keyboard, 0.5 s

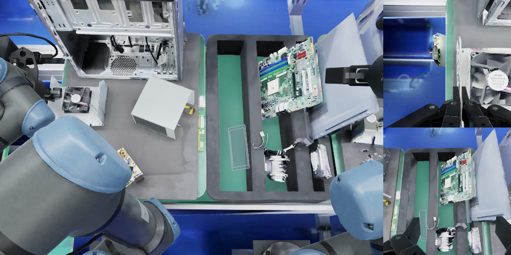R 308 550 301, -2 88 48, 100 2 0, 88. L -428 892 415, 0 97 26, 100 0 1, 3. Camera 985, 0 94 34, 100 0 0

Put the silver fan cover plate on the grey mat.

L> d1 f13 x3
